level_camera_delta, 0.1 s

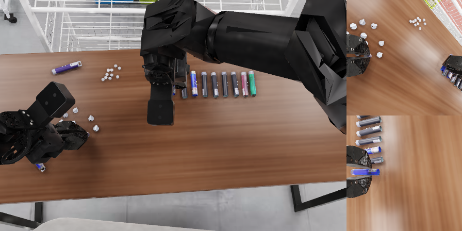R 39 824 372, 14 98 15, -99 13 6, 13. L -159 825 250, 42 85 31, 61 -1 -79, 2. Camera 901, 5 94 34, 100 -5 0

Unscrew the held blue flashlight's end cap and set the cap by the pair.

R501505503502494495487 L499504500498501504498
